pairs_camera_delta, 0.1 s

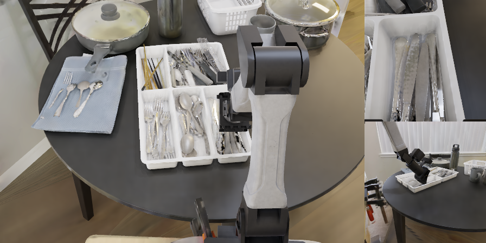R 130 22 1095, -2 3 100, 100 -1 2, 22. Camera 819, 0 -70 -71

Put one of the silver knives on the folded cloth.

position x=+0 y=+0 z=+0 rotation rx=-0.1 ry=+0.0 rz=+0.0 grip=-22
